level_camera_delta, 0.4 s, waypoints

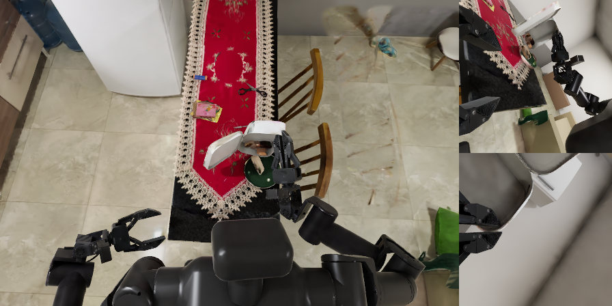R 188 893 430, -12 -32 94, 81 -58 -10, 9. L -206 1027 155, 92 26 30, 14 48 -86, 80. Camera 1104, 2 93 38, 100 -2 0

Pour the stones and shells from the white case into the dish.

R500506484510500500491 L500500500500500500501
